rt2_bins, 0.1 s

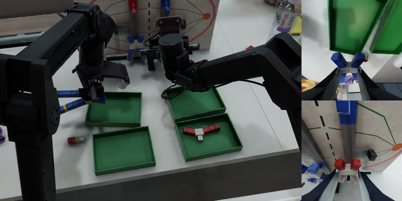R 538 -36 119, 97 -5 -22, -4 -100 3, 41. L 366 207 96, -3 21 -98, -100 -10 1, 41. Camera -148 109 715, 60 -8 -79, -14 -99 0

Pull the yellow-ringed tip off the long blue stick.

0 128 128 124 128 128 128 255 128 128 128 128 128 128 255
